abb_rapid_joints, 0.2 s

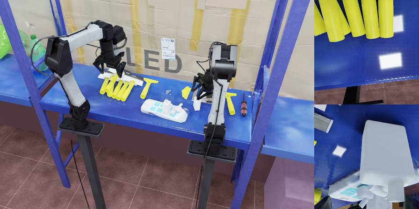R joints 6 107 77 -74 -31 60, 278 -195 85, -25 48 -84, -85 -52 -5, 62. L joints -24 79 76 -83 -2 -15, 217 221 180, 8 0 -100, -15 -99 -1, 98. Camera -869 -285 979, 74 19 -65, 24 -97 0
T_ROB_R: MoveAbsJ [5.8,106.7,77.3,-73.7,-30.6,60.0], vmax, fine, tool0;
T_ROB_R: g_MoveTo 61.7;
T_ROB_L: MoveAbsJ [-23.7,79.0,76.2,-83.2,-1.8,-14.9], vmax, fine, tool0;
T_ROB_L: g_MoveTo 97.7;

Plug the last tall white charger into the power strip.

T_ROB_R: MoveAbsJ [12.6,105.6,85.5,-86.1,-16.7,43.9], vmax, fine, tool0;
T_ROB_R: g_MoveTo 52.5;
T_ROB_L: g_MoveTo 98.2;
